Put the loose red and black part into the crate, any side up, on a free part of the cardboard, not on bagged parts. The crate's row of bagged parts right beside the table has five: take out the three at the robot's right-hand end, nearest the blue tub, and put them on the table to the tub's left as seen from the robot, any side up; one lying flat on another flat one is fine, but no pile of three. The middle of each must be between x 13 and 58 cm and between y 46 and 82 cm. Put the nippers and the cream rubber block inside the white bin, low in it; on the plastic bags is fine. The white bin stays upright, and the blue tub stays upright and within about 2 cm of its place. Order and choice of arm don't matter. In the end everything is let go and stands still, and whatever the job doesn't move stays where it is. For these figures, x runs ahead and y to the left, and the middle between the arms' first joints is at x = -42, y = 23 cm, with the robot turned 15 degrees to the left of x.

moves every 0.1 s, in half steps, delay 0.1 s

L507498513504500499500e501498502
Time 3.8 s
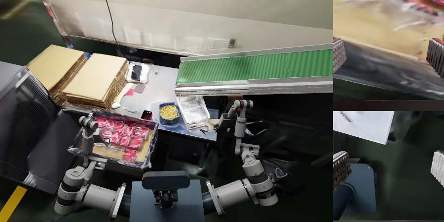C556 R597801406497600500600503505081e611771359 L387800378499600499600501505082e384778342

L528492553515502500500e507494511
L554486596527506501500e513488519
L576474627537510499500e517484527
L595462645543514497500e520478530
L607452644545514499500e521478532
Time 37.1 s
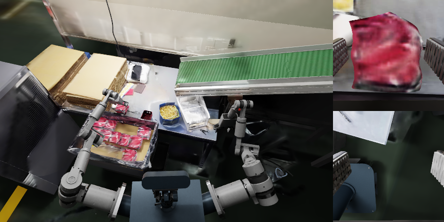C556 R597801406497600500600503504081e611771359 L407809472507593536598500480079e385741371

hold
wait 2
L509494494498498499500e502498501
L535478476495498497500e502496501
L567456454490500494500e503494503
L584442433488500495500e503490505
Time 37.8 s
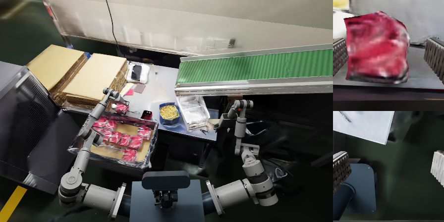C556 R597801406497600500600503504081e611771359 L411805468508594533598498482079e385740372

L585432420487498497500e503490505
L568436412488500501500e503490505
L554440414490500503500e501492504
L536454431493500504500e501494504
L518472458e502496501
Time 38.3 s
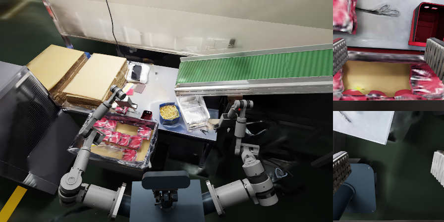C556 R597801406497600500600503504081e611771359 L431788445508597522599496484079e386738373

L506490484e500500500
hold
hold
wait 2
L534560454485498500500e522530490
L592664361460494498500e556586467
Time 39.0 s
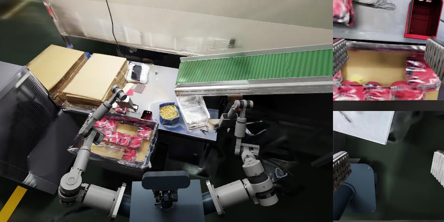C556 R597801406497600500600503504081e611771359 L434790440508598519599495485079e388741372

L603676333456494497500e559596458
L549586411477498500500e531548475
L511518481
hold
hold
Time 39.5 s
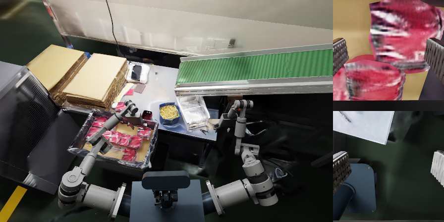C556 R597801406497600500600503504081e611771359 L447813418508600498599491489079e395752367

hold
L500500500500500500460
L500500500500500500460
L498500501500500500460
L500500500500500500460
L500500500500500500470
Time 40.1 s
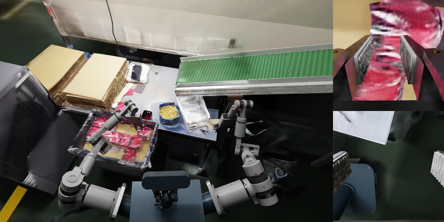C556 R597801406497600500600503504081e611771359 L447813418508600498599491489016e395752367

L500500500500500500484
hold
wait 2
L501512502
L499524504500498500500
L499528504
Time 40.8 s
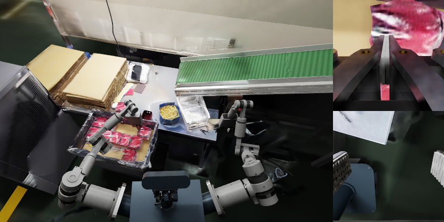C556 R597801406497600500600503504081e611771359 L447814419509600499599491490000e395753367

L500522500
L499514498
L494506500
L486502502
L484502502499498498500
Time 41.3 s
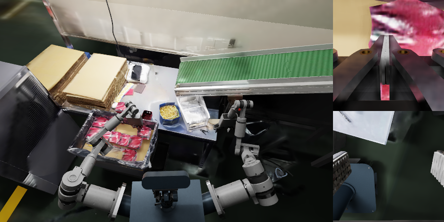C556 R597801406497600500600503504081e611771359 L447818419509600499599491489000e394754365

L482502501499498496500
L482502501498500494500
L482504501500500492500
L482506501499500490500
L482508501497500490500
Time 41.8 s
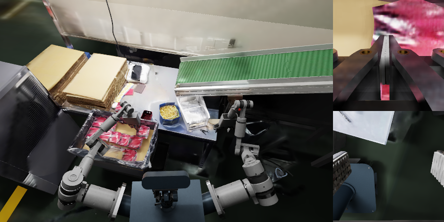C556 R597801406497600500600503504081e611771359 L443818419516599499598484489000e389756364

L482510501497498490500
L484514500499498488500
L485518500499500488500
L485522498497500488500
L487526499497498488500
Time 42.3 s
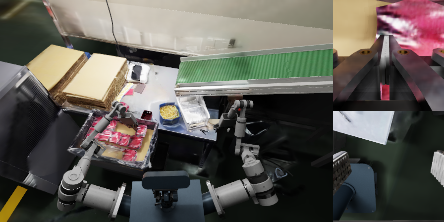C556 R597801406497600500600503504081e611771359 L439819420527596498596472489000e382758361

L491530498497498490500
L485524498
L477504500
L478496504
L486486502502500506530
